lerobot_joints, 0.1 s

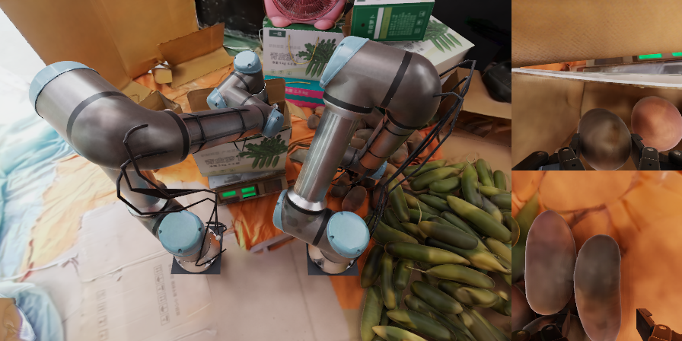R joints 63 -57 140 -168 -110 11, 345 -346 71, -20 -27 -94, 57 75 -34, 73. L joints 51 -86 122 -133 -96 -50, 440 0 300, 3 -16 -99, -18 97 -16, 57. Camera -198 5 1128, 47 3 -88, 1 -100 -2
{"right_j1.pos": 63.5, "right_j2.pos": -57.3, "right_j3.pos": 139.7, "right_j4.pos": -168.4, "right_j5.pos": -109.6, "right_j6.pos": 11.5, "right_grip.pos": 83, "left_j1.pos": 50.7, "left_j2.pos": -85.6, "left_j3.pos": 121.7, "left_j4.pos": -133.4, "left_j5.pos": -96.0, "left_j6.pos": -50.2, "left_grip.pos": 65}

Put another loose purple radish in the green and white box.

{"right_j1.pos": 63.2, "right_j2.pos": -56.5, "right_j3.pos": 139.7, "right_j4.pos": -169.1, "right_j5.pos": -109.6, "right_j6.pos": 11.7, "right_grip.pos": 84, "left_j1.pos": 50.7, "left_j2.pos": -85.3, "left_j3.pos": 121.9, "left_j4.pos": -134.0, "left_j5.pos": -96.0, "left_j6.pos": -50.1, "left_grip.pos": 19}
